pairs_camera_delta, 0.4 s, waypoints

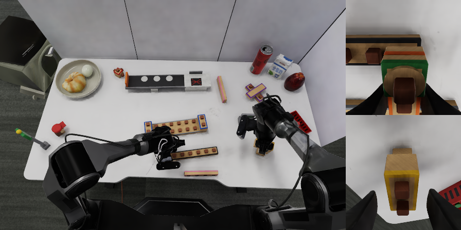R 335 98 776, 33 51 80, 36 -85 39, 49. L -29 126 836, 0 25 97, -99 12 -3, 31. Camera 859, -1 -42 -91

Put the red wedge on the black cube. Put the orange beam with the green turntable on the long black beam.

R: position x=+0 y=+0 z=+0 rotation rx=+0.1 ry=+0.0 rz=+0.0 grip=+1 | L: position x=-2 y=+4 z=+8 rotation rx=-0.1 ry=-1.0 rz=-0.6 grip=-31
